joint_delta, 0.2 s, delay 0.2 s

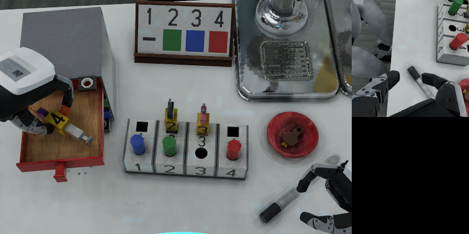R joints 48 -76 -9 -8 0 -33 -9, 218 -186 130, 2 69 -72, 99 6 9, 32, tips 11 109 169, 8 162 177, -1 112 105, -22 117 102, -41 128 102. L joints -42 73 -31 40 16 -54 -24, 354 219 169, -14 -32 -94, 85 -52 5, 39, tips 13 107 164, 20 167 177, 17 111 102, 38 117 97, 57 126 94. Camera -18 -4 843, 48 3 -88, 2 -100 -3

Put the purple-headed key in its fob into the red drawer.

R500500500500500500500505i500500500r500500500l500500500 L513476493534562481562485t500500500i500500500l500500500
